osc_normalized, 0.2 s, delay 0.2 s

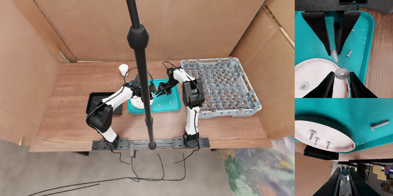R 329 -58 102, -27 68 -68, -84 -51 -19, 10. L 297 -14 134, 17 -60 -78, -95 -31 4, 20. Camera -187 10 989, 49 0 -87, -2 -100 -2

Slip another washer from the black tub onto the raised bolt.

[0.000, 0.000, 0.000, 0.000, 0.000, 0.000, 1.00, 0.002, -0.002, -0.004, 0.000, 0.000, 0.000, 0.79]
